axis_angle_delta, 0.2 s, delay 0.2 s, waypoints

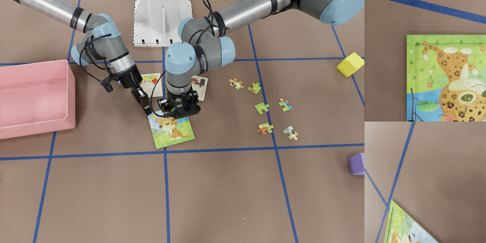R 444 -69 18, 60 38 -71, -60 -37 -71, 0. L 448 41 25, 0 0 -100, 24 -97 0, 52. Camera 849 2 815, -41 6 -91, 6 100 4

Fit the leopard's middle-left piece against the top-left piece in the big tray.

right position: 0.0 -0.1 0.0; rotation: -0.60 0.72 -0.36 0.2; gripper: 0.0
left position: 0.2 0.2 5.0; rotation: 0.24 -0.50 0.83 0.1; gripper: 5.1
